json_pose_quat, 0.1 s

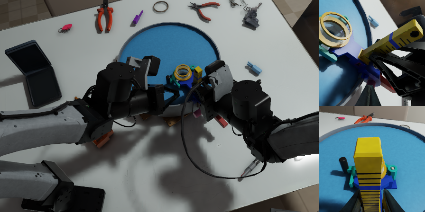R 307 -7 111, 70 65 -30, 68 -73 0, 23. L 266 53 122, 53 -72 -46, -35 -67 65, 0. Camera -88 -1 737, 46 12 -88, 13 -99 -7
{"right": {"position": [0.307, -0.007, 0.111], "rotation": [0.218, -0.750, -0.295, -0.550], "gripper": 0.023}, "left": {"position": [0.266, 0.053, 0.122], "rotation": [0.402, 0.852, -0.050, 0.332], "gripper": 0.000}}

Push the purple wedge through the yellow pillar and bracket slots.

{"right": {"position": [0.307, -0.006, 0.116], "rotation": [0.217, -0.746, -0.295, -0.556], "gripper": 0.022}, "left": {"position": [0.266, 0.053, 0.123]}}
